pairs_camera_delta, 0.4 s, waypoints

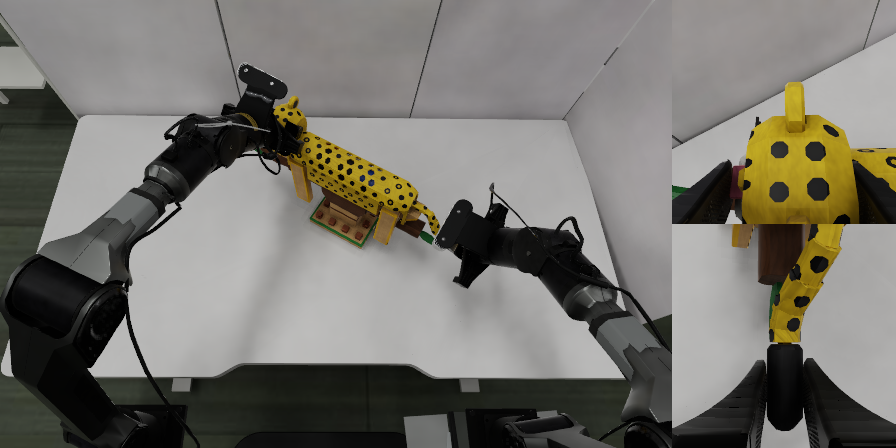R 212 33 768, -25 0 97, 50 -86 13, 19. L -97 -176 775, 32 -30 90, 87 48 -15, 61. Camera 856, 2 -43 -90

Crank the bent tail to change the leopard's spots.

R: position x=+8 y=-10 z=+6 rotation rx=-0.1 ry=-0.1 rz=+0.1 grip=-6 | L: position x=+0 y=+0 z=+0 grip=-40
